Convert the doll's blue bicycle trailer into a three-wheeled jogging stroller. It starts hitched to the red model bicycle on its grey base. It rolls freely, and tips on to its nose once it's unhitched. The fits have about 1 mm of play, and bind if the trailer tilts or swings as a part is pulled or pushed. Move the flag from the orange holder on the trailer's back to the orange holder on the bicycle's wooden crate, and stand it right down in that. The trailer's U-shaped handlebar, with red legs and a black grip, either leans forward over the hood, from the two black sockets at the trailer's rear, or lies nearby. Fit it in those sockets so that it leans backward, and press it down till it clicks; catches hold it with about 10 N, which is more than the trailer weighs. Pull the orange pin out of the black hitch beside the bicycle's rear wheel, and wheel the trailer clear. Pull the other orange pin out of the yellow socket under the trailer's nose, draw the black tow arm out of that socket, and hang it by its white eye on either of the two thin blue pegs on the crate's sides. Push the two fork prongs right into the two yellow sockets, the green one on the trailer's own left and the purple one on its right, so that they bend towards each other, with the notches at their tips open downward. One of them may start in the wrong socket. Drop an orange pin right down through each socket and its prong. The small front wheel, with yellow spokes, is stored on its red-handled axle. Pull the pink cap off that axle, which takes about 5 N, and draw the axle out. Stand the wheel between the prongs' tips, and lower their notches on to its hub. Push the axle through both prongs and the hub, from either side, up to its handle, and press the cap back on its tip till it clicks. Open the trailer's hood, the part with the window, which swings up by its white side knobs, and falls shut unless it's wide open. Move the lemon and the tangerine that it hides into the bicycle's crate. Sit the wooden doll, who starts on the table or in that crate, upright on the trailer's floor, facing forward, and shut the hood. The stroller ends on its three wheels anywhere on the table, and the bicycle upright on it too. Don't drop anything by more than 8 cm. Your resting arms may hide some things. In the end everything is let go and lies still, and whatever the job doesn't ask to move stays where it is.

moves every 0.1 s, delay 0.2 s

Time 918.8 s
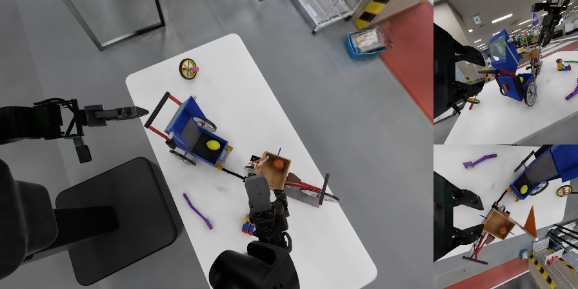C576 R535673253518589543594471520043e472591163 L443661318589538526456587523037e300639286

R468507492e491507484
R465506507
R463505512
R467506515499499501500
R471507521
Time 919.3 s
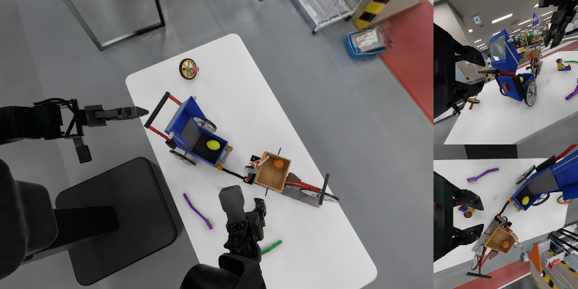C576 R520676248517589542594472520043e468593154 L443661318589538526456587523037e300639286

R472507526499498501500
R476509528
R481511532
R483513532499498501500
R486514531
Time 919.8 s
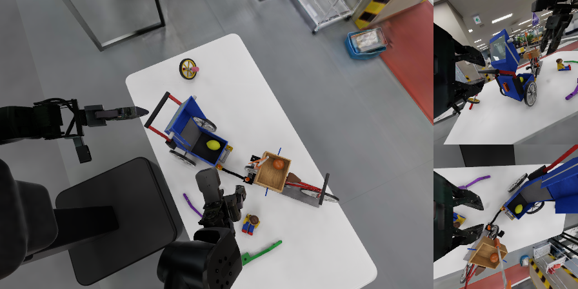C576 R507681259516590540594474521043e471596161 L443661318589538526456587523037e300639286

R489514533e505519531
R490515532499499501500e503520532
R489515533
R490514533
R491513530499499500500
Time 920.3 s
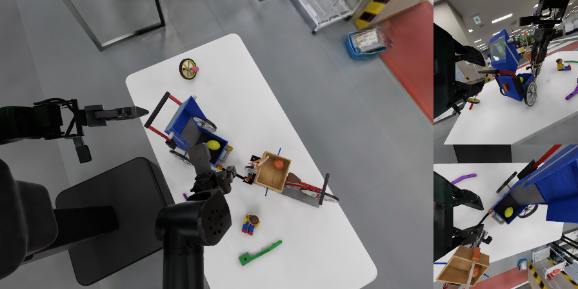C576 R501688275515591539594475524043e474603176 L443661318589538526456587523037e300639286

R494509519
R496507515
R497508515
R495508516
R497506512
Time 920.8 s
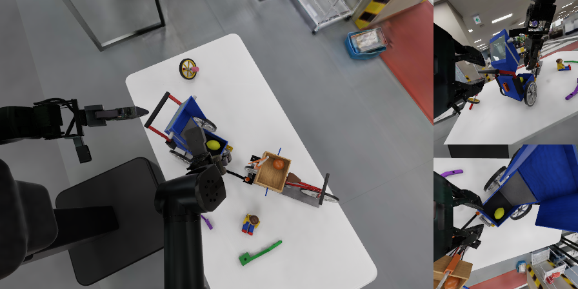C576 R498693287514591538594475525043e474607188 L443661318589538526456587523037e300639286

R497504510
R498503508499500500500
R498503507
R498503507
R499503507
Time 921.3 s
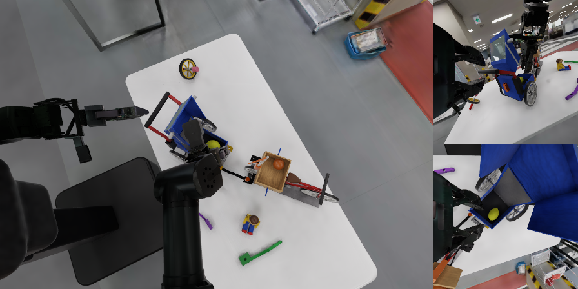C576 R496695292514592538594475525043e474609194 L443661318589538526456587523037e300639286

R499503507
R499502504
R499501502
hold
hold
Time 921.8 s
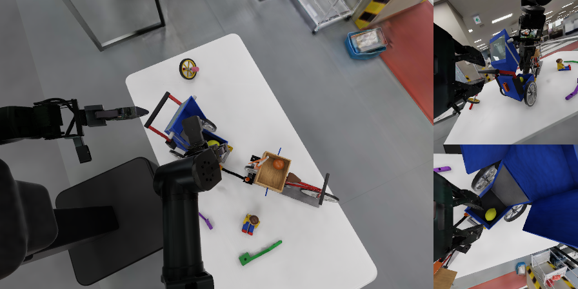C576 R496697294514592537594475525043e473610197 L443661318589538526456587523037e300639286

R497508506500499500514
R494515510500499500514
R493513507500499501511
R497512505500500501505
R500511505
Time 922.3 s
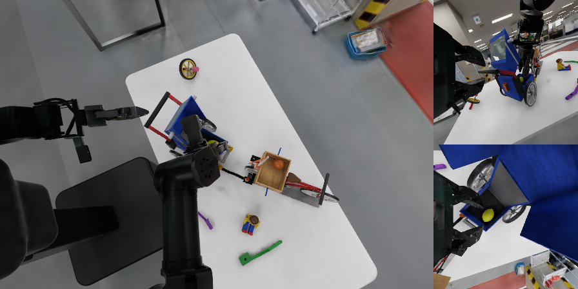C576 R494700297514592538593475526054e472612200 L443661318589538526456587523037e300639286

R498512505
R499507503
R500506502
R501506503
R500508503
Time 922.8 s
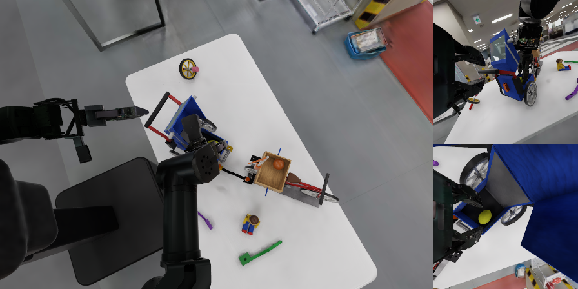C576 R494705299513592538594476526057e471614202 L443661318589538526456587523037e300639286

R500508503
R500507503
R500505502
R500503501
hold
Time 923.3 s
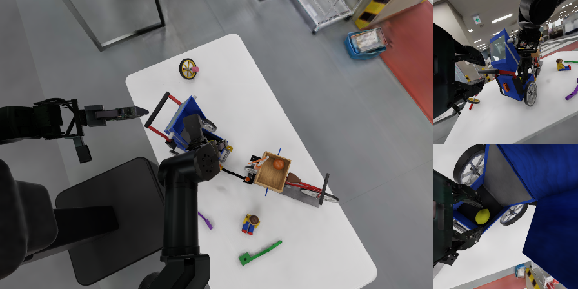C576 R494708301514592538594476525057e470616204 L443661318589538526456587523037e300639286

hold
hold
hold
R499500500500500500460
R499500500500500500460
R499500500500500500460
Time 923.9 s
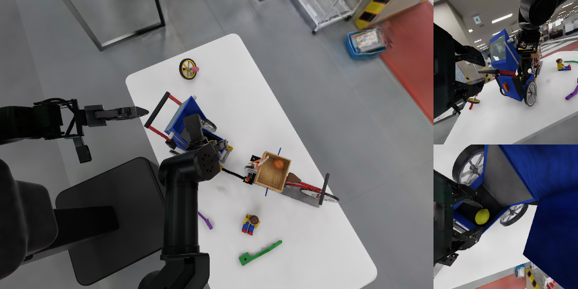C576 R494708301513592538594476526053e470616205 L443661318589538526456587523037e300639286

R500500499499500500460
R500500499499500500460
R500500499500500500460
hold
hold
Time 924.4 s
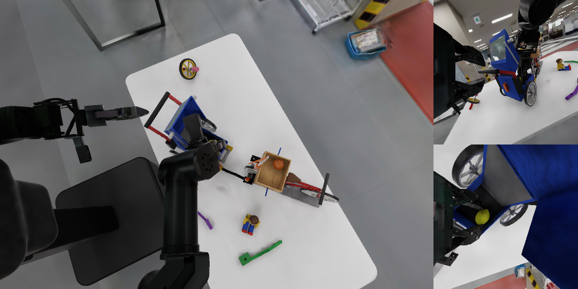C576 R494708301514592537594476526044e470616205 L443661318589538526456587523037e300639286

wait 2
R499488495
R497477490
R506462485
R513454480
R521454472499500499490
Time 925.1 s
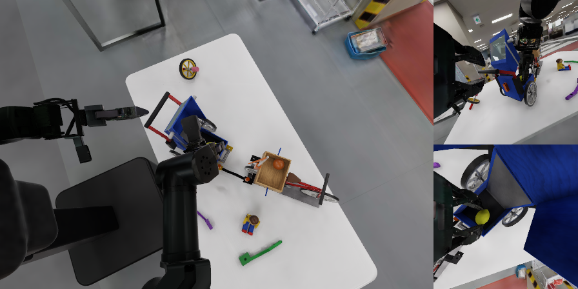C576 R493705298513592537594477526044e471614202 L443661318589538526456587523037e300639286

R522456468498499499490
R523461462496499499490
R523466459495499500490
R523467458495499500490
R525466457495500499490e500475471
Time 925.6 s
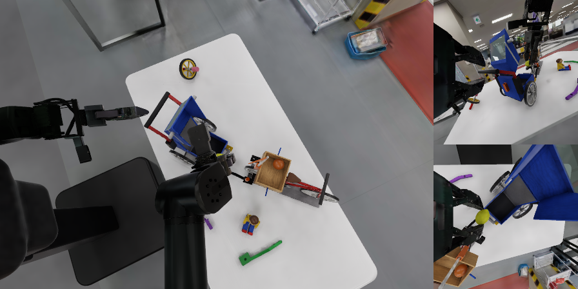C576 R501685282512593534594478527044e476601187 L443661318589538526456587523037e300639286

R526465461495499499490e498476475
R527464465495499500490
R536462479496500499490
R545461492497500498490
R543480504
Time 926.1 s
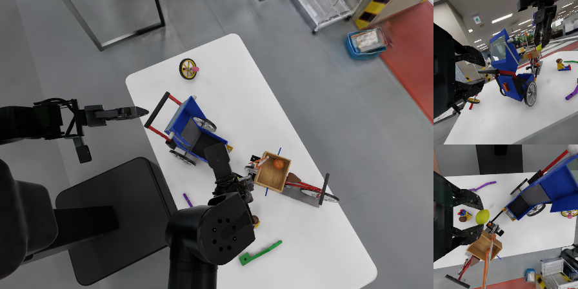C576 R513668260509597523593484532044e476587175 L443661318589538526456587523037e300639286

R539499510
R533510511
R520507506
R519509506
R525514511499500500490
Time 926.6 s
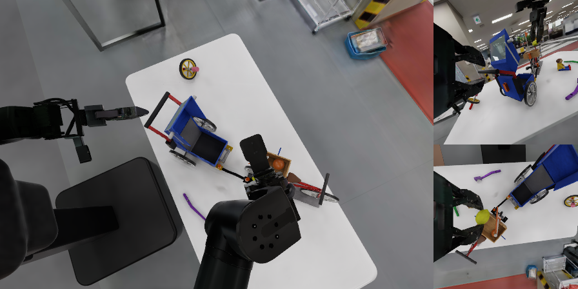C576 R532663262510597522593483532044e477583183 L443661318589538526456587523037e300639286

R528518512
R517511506
R509513503
R506517505
R503519505
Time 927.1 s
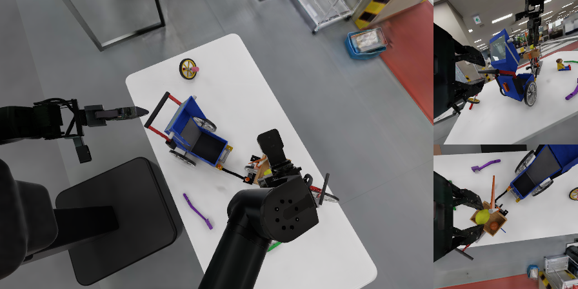C576 R542669267510597521593483532044e477588194 L443661318589538526456587523037e300639286

R504515503
R504511503
R502509502
R501508502
R501507502
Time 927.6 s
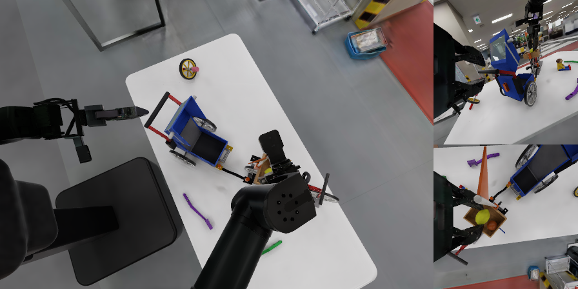C576 R544676268510597521593483532044e477592199 L443661318589538526456587523037e300639286

R501507502
R502507502
R501505502
R500502501
hold
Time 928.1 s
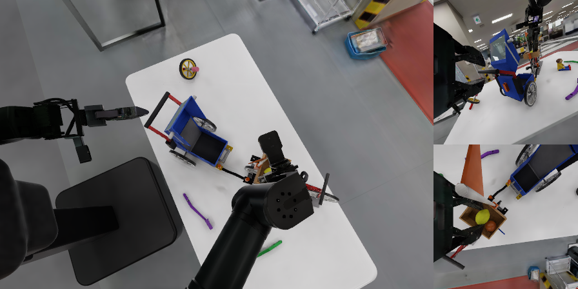C576 R544680269510597521593483532044e476594200 L443661318589538526456587523037e300639286

Re499505501
Re499505501
R499500502
hold
hold
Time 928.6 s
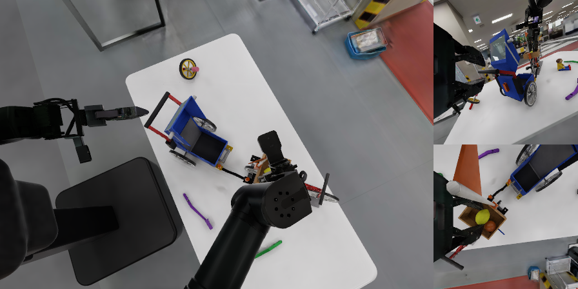C576 R544681269511597521593483532044e476596201 L443661318589538526456587523037e300639286

hold
hold
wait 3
R500500500500500500514
R500500500500500500508
R500500500500500500506
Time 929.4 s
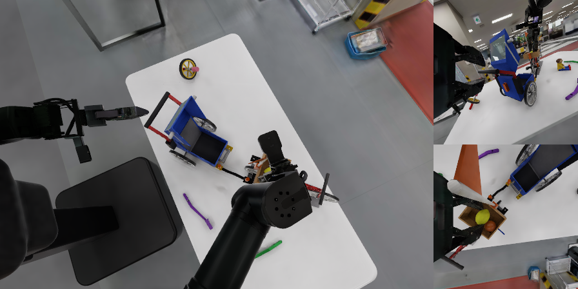C576 R544680269510597521593483532044e476596201 L443661318589538526456587523037e300639286

hold
hold
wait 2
R497480494501502500500
R494461489502503500500
R494462486507508498500
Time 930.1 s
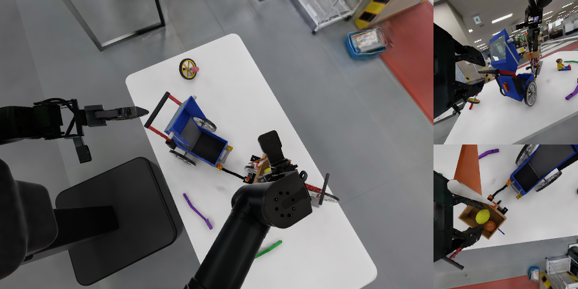C576 R543680269510597521593483532050e476595199 L443661318589538526456587523037e300639286

R491477485511513497500
R488492483511514497500
R487498485511513497500
R486501485511513498500
R487501483512514499500
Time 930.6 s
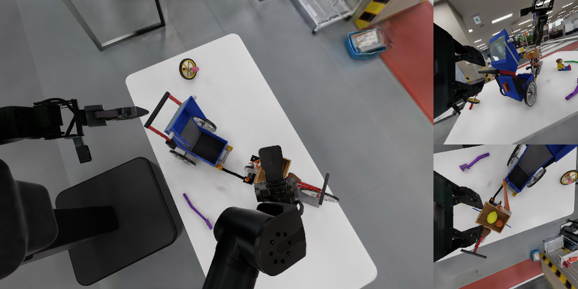C576 R541668262519593530596476512050e477591181 L443661318589538526456587523037e300639286

R488500484512514498500
R489501483511514498500
R488502483511514498500
R488502482511514498500e479524469
R488504482511514498500e477523470
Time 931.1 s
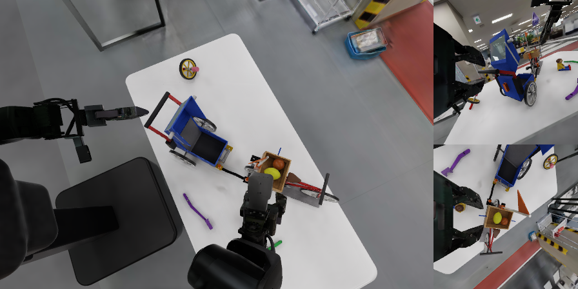C576 R536667253535583544594472479050e470600160 L443661318589538526456587523037e300639286

R487506483511514499500
R488508481511514498500
R489508481511515498500
R487514480510515499500
R488515481510514498500
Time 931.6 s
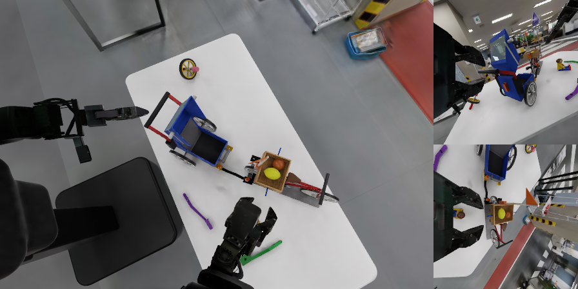C576 R532668246550572549584474452050e460608146 L443661318589538526456587523037e300639286

R486520480510514498500
R485524480510514499500
R484532481510513500500
R484537481510513499500
R487528487505508501500
